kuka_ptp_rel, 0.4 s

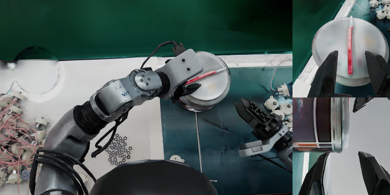R joints -44 -76 94 19 -27 -16 -74, 259 -215 105, 75 66 0, 1 -1 100, 36. L joints -69 22 -39 -2 -47 62 -10, 314 -98 139, 30 -75 -58, -93 -38 1, 36. Camera 108 17 706, 28 -1 -96, -3 -100 0

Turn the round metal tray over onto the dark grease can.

R: GRIP(37.0)
L: PTP_REL {A1 0.11, A2 2.33, A3 2.55, A4 -3.79, A5 -2.64, A6 3.35, A7 0.63}
L: GRIP(36.4)
